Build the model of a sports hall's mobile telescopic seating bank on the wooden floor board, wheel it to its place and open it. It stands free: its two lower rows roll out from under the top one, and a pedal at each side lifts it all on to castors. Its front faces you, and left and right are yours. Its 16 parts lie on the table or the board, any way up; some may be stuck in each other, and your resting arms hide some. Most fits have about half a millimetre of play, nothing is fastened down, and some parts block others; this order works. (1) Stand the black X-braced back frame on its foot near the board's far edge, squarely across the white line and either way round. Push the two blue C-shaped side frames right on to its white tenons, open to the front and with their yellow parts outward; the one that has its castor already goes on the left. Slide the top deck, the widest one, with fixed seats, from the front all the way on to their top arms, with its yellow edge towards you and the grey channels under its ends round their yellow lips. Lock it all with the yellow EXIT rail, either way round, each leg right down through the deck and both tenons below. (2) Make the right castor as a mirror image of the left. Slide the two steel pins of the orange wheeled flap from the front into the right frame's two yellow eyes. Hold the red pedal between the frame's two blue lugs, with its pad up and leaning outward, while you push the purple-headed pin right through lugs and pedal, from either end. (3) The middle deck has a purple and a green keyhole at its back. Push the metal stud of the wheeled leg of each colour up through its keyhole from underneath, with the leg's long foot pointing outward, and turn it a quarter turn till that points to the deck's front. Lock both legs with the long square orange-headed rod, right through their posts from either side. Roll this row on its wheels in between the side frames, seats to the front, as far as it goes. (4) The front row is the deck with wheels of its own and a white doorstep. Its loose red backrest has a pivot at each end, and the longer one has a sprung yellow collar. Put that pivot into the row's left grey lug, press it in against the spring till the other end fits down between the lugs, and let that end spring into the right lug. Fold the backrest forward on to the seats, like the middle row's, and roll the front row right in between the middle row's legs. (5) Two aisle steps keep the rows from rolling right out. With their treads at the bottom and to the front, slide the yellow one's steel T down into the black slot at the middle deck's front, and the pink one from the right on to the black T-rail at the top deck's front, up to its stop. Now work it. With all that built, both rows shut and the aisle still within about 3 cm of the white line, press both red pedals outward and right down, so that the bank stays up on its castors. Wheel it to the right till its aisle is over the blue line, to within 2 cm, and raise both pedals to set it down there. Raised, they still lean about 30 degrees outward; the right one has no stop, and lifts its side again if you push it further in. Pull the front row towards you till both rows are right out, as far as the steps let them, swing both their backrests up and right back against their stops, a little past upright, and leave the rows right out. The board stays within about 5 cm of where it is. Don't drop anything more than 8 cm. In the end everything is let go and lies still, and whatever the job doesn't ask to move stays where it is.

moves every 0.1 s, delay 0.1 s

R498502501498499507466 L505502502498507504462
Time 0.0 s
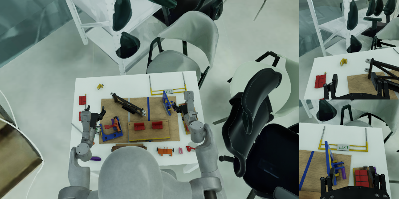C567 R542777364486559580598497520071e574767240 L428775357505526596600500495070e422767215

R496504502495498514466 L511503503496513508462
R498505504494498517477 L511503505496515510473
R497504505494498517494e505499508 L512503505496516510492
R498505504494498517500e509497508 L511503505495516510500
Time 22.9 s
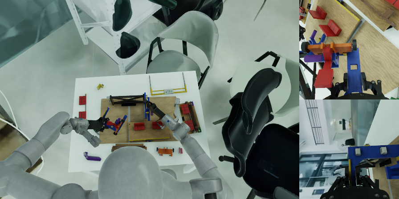C567 R492789371426500567500600500013e575765257 L441801339567571520449564443028e372712266

L501491511513512503490
L501492511513512503490
L501493510513512503490
L501493510513513503490
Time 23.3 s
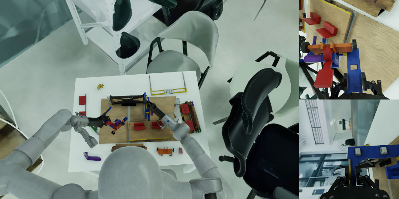C567 R492789371426500567500600500013e575765257 L441799343566572521436569466028e372711267

L501493510513513503490
L501494511513512503490
L501495510513512503490
L500496509513512504490
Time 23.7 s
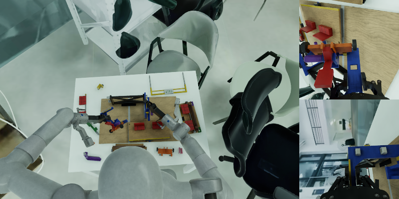C567 R492789371426500567500600500013e575765257 L440798347565572522426568496028e373711269

L500496510513512504490
L501496510513513503490
L501496510513513503490
L500497510513512503490
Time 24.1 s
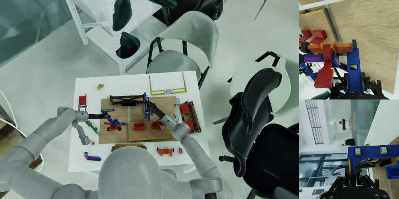C567 R492789371426500567500600500013e575765257 L440798350565573523424560523028e374711271

L500498510513512503490e502503502
L500498509513512504490
L501498509513512503490
L501497508513513503490
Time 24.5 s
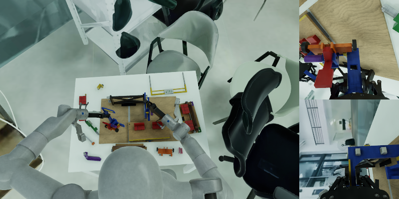C567 R492789371426500567500600500013e575765257 L439798354564572525427549547028e375712272

L500498509513513504490
L500498509513512504490
L500498509512512504490
L500498508512513504490
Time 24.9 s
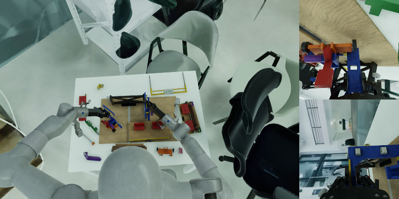C567 R492789371426500567500600500013e575765257 L439798357564572527434533568028e376711274

L500498509513513504490
L499498509513513504490
L500498508513513504490
L500498508512512503490
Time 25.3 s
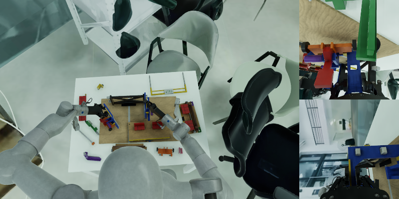C567 R492789371426500567500600500013e575765257 L438798361564572528446516583028e377711276

L500499505507507502490
L500502504504504501490
L500503503505504501490
L500506502505505502490
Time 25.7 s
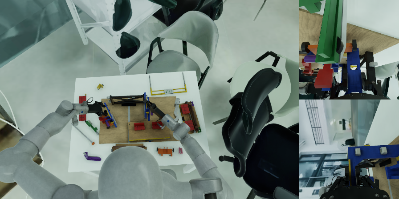C567 R492789371426500567500600500013e575765257 L438798363564571529455505589028e378711277

L500506502504504501490
L500503502502502500490
hold
hold
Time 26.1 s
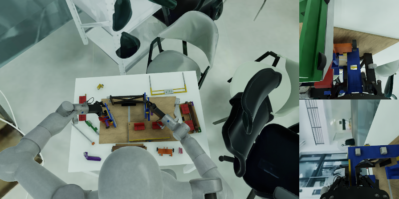C567 R492789371426500567500600500013e575765257 L438800364564571529459500591028e379712279

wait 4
L501502500
L502505500499501500490
L502505501
L502503501
hold
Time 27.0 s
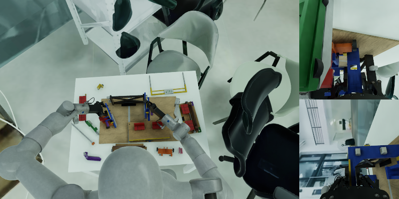C567 R492789371426500567500600500013e575765257 L439801364565571528460501591028e380713279

hold
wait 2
L500500500500500499514
L500500500500500499514
L490490496500500500512
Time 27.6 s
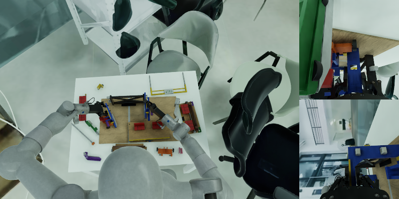C567 R492789371426500567500600500013e575765257 L439801364565571528460501591038e379712278

L481479492
L476471490
L480468489
L484467488500498499500
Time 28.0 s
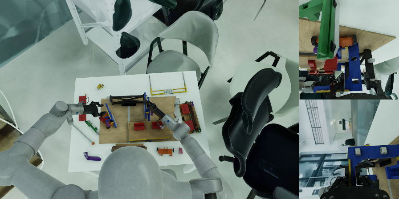C567 R492789371426500567500600500013e575765257 L433793360565571528460501592040e375709274

L485466488500498498500
L490473488500495495500
L495479491500492492500
L498489491500491491500
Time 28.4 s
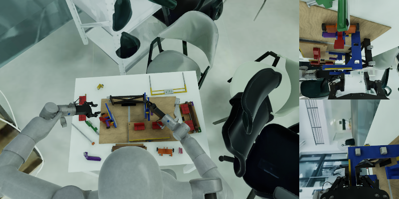C567 R492789371426500567500600500013e575765257 L429781355568567531455504589040e370704264

L500495493500491491500
L502498493499492491500
L503499494499492491500
L503499495499492492500
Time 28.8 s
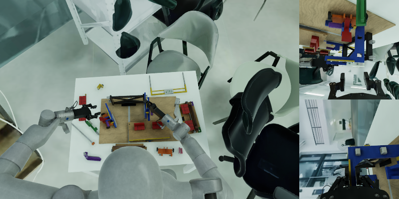C567 R492789371426500567500600500013e575765257 L429779353572557540445511583040e368705258

L504500494499492492500
L504499495499492491500
L503500494499492491500
L503500494499491491500
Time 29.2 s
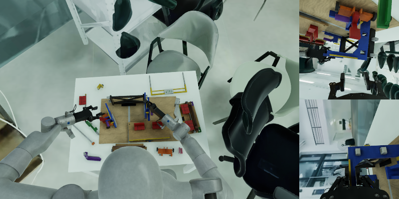C567 R492789371426500567500600500013e575765257 L431778352573548548438519576040e367706253

L504500493499491491500
L504501493499492491500
L503501493499492491500
L503501494498492491500
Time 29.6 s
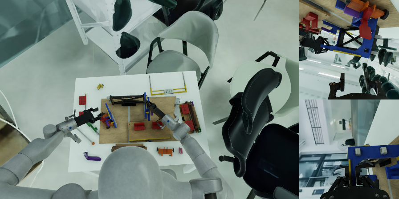C567 R492789371426500567500600500013e575765257 L433777350573537558432529567040e366707250

L504501493498492491500
L504501494499492492500
L504501493499492492500
L504500493499492491500
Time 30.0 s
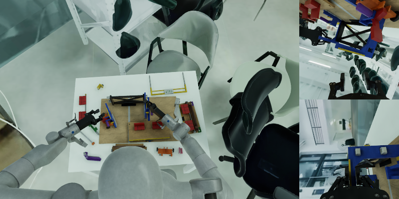C567 R492789371426500567500600500013e575765257 L435776349569528567428539558040e366708248

L504501493499492491500
L504501494498492491500
L505501494498492491500
L505501493499492491500
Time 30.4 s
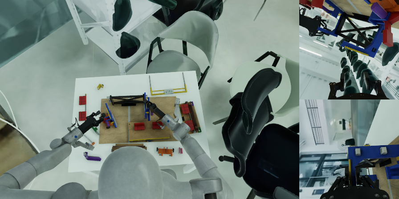C567 R492789371426500567500600500013e575765257 L436776347565520574428548550040e366709247

L506501493499492491500
L506501493499492491500
L507500493499493490500
L506501493498493490500
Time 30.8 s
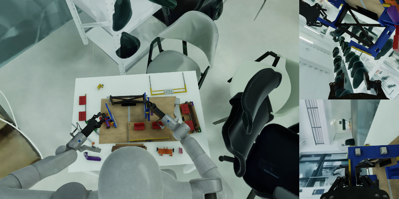C567 R492789371426500567500600500013e575765257 L438775345557512581429557541040e366711247

L507501494498493491500
L507500494499492491500
L507500494499492491500e503513500
L507501493498493491500e503514499
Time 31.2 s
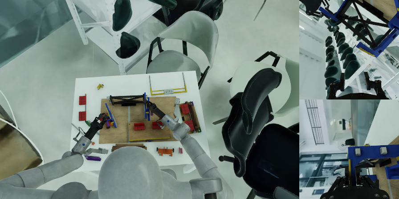C567 R492789371426500567500600500013e575765257 L440775344548506587433567533040e367714249

L505500494499492490500
L506500494499492490500
L508499494499493491500
L507498494499493491500
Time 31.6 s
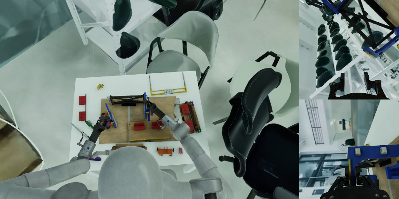C567 R492789371426500567500600500013e575765257 L441775342538501593439576524040e369720249

L506499494499492490500
L507499494500492490500
L507499494500493490500
L507499495499493490500e508521493
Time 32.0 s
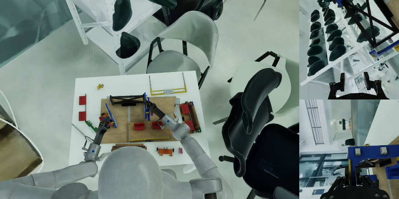C567 R492789371426500567500600500013e575765257 L443774340525496597449584516040e372727250

L507498495499492491500e509523490
L505499494499491490500
L506500494499492490500
L506499495499493490500
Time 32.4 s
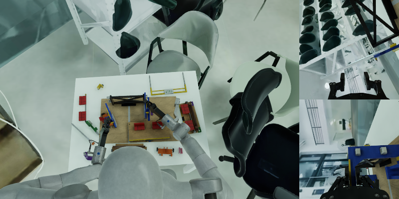C567 R492789371426500567500600500013e575765257 L445774338514495599458590511040e375735248

L506499495499492490500
L505501496499491491500e520532470
L505503497499491490500
L506505500499491490500
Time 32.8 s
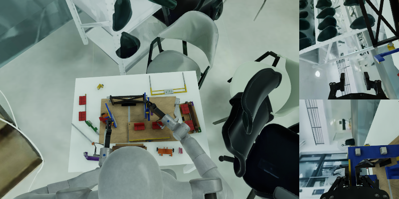C567 R492789371426500567500600500013e575765257 L447773337501494600469595506040e382746240

L508505502499492490500
L510508505499492490500
L512508507499491491500e538529485
L515511512499491491500e545529487
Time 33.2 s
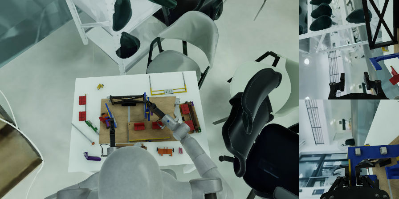C567 R492789371426500567500600500013e575765257 L451776339487495599483599503040e397759234

L516515515499491490500
L517515518500491490500
L518516519500492491500
L501516509501494496500e539511482
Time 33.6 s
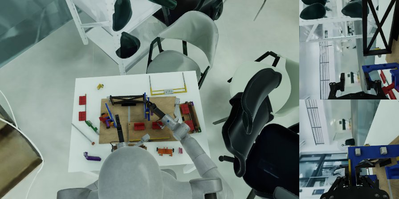C567 R492789371426500567500600500013e575765257 L457782345476498597495600501040e412767232

L486513499501496499500e523503472
L479517492500496501500
L483509496500499500500
L486507499
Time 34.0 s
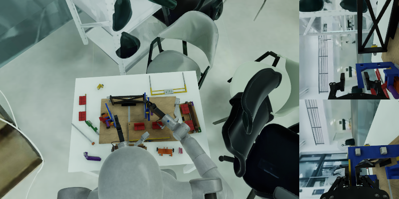C567 R492789371426500567500600500013e575765257 L452787345471498596497600502040e422769225

L487502500499501499500e503498485
L491502500e507498484
L491504498
L492502500
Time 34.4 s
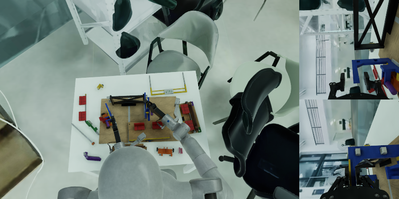C567 R492789371426500567500600500013e575765257 L449788345471499596498600501040e422768221

L492501500500500499500
L492501500e501498492
L495500500e504499492
L498500500
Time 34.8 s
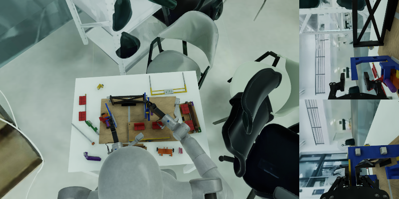C567 R492789371426500567500600500013e575765257 L446789345471499596499600501040e422768219

hold
hold
hold
L499499507500501499500
L498499511
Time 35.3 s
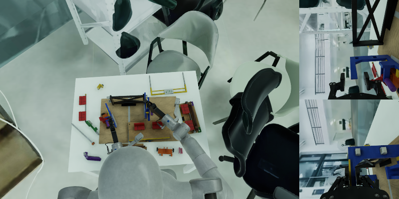C567 R492789371426500567500600500013e575765257 L446789345471500596500600500040e423768219

L496498512
L497500510
L498500508
L498500507
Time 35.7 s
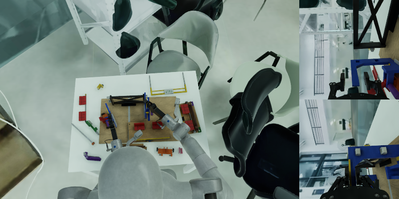C567 R492789371426500567500600500013e575765257 L445789349472500596500600501040e423769221

L498500507
L498500508
L499500507
L499500504500501500460
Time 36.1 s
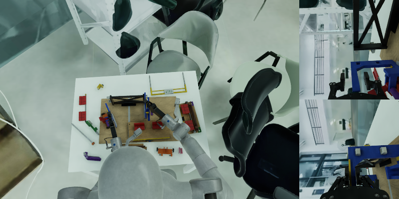C567 R492789371426500567500600500013e575765257 L444789352472500596500600501040e423769223

L500500501500501500460
L499500500500500500472e503500497
L499500500500500500489e504500497
L499500500500500500488
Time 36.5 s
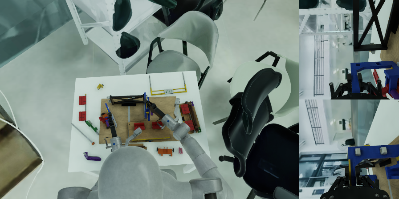C567 R492789371426500567500600500013e575765257 L444789352473500596501600500013e423769223

L500500500500500500488
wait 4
L496489504
L493478508
L485480517501507501490
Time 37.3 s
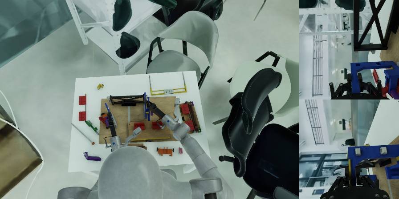C567 R492789371426500567500600500013e575765257 L443786353472501596501600499013e420768223

L482490521502512501490
L478496519501510502490
L488496511501505501490
L491500509501507501490
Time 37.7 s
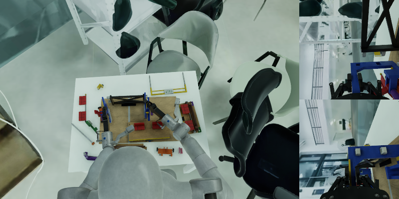C567 R492789371426500567500600500013e575765257 L437784360485500599501600500013e412766225

L492503510501511500490
L487502510501510501490
L491500508501507501490
L496501505501505501490
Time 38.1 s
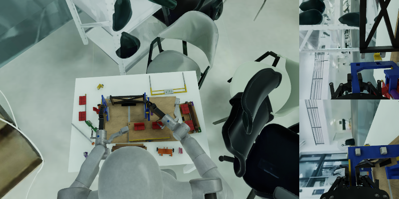C567 R492789371426500567500600500013e575765257 L434786363498500600501600500013e405764227

L500503504501505501490
L502504504500505501490
L503504504500505501490
L503504503501506500490
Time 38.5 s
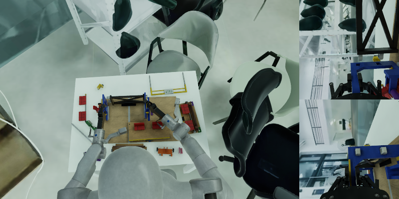C567 R492789371426500567500600500013e575765257 L435788364506501600500600499013e403763228

L501502502501504500490
hold
L500498501
hold
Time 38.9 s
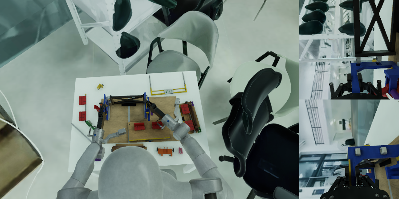C567 R492789371426500567500600500013e575765257 L435789365510500600500600500013e402762229

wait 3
L503500500
L506501500500499500490
L507500500
L508500500
L508499500
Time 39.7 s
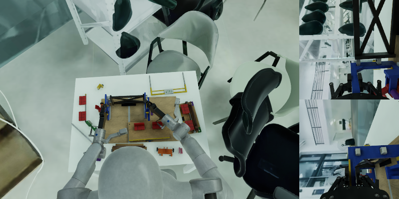C567 R492789371426500567500600500013e575765257 L438789365509500600500600500013e403763230

L509499500
L509499500
L509499500
L508499501
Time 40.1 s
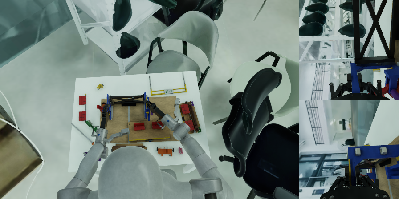C567 R492789371426500567500600500013e575765257 L440789365509500600500600500013e404764230

L508499501
L505499500
L503500500
L503500500
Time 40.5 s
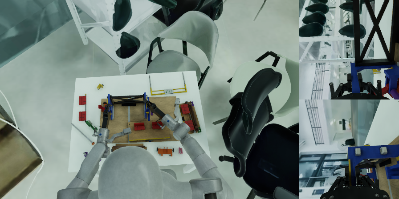C567 R492789371426500568500600500013e575765257 L442789365509500600500600500013e405764231

L503500500
L503500499
L503500499
L502500499
L502500499
R499500499500500500518 L501500500
R499500499500500500518 L500499500
R499500499500500500515
hold
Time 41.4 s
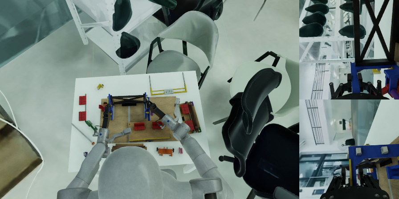C567 R492789371426500568500600500029e576765256 L442789365509500600500600500013e405764231

R509501490 L499499500500500500518
R519501481 L499499500500500500518
R531500482501499495500 L497500488499499500515
R535498485501498490500 L495502476
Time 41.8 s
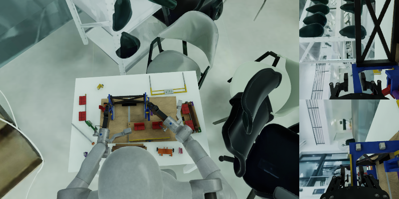C567 R496789366426500567500600500029e579764253 L443788365509500600500600500028e405764230

R530497491502498490500 L495504477
R529497491502497490500 L497503487492500500527
R533496491502497488500 L499502495486500500527
R532496493502498489500 L499499497488501499518
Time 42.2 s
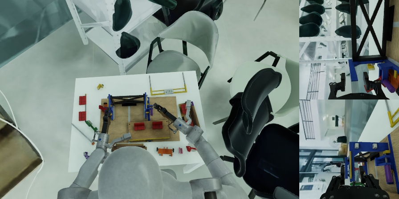C567 R510787362424510565516599504029e591756249 L443789357509511599501599489053e402761225

R531497492502497488500 L508500496489501499500
R534496491502496487500 L516501495486500499500
R531495493502497489500e519481492 L518498495488500499500
R531496492502497488500e517481492 L519497495489501499500
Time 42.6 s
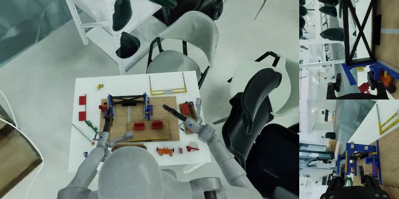C567 R521785360424518562529595508029e600749247 L447790356510526596503596473055e400760226

R533496491502497487500 L523500494486501498500
R531497493502497489500 L521498496489500498500
R531497492502496489500 L522497496489500499500
R534496491502496487500 L524501494486501499500
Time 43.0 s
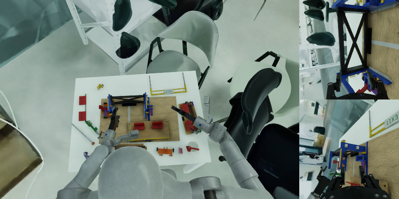C567 R533783357424528559543589513029e607740245 L456790353512543589504590456055e401762231

R531496492502497488500 L522497496489501498500
R530497491502497489500 L521497496489500498500
R534496490502497488500 L524499494486500498500
R531497492502497488500 L522497496489501498500
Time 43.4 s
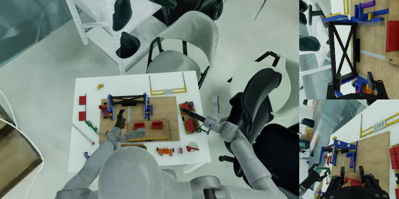C567 R548780355428538558557579520029e614728244 L466791350514562578506578437055e405764241

R516501494500498493500e505487497 L525497496487501499500
R504502497e500500497 L530500492482500499500
L535497494482501498500
L534498494482501497500
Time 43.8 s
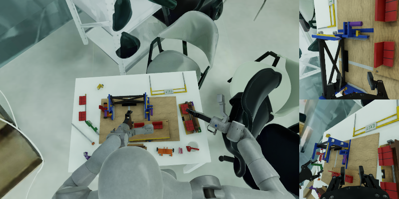C567 R552780353429542556562576521029e616722243 L478791346517578561507560421055e410763257

L533498494482500498500e501472564
L533498493482501498500e490455575
L525497498484501501500
L527497498483500501500
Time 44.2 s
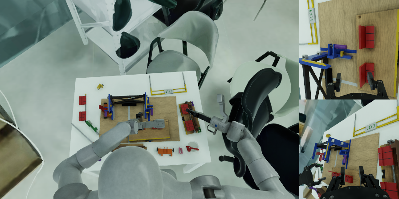C567 R552780353429542556562576521029e616722243 L491791342522589539508539408055e413755277

L529502495482501499500e520470539
L522504499484501499500
L512505501490500500500
L506509500492500500500
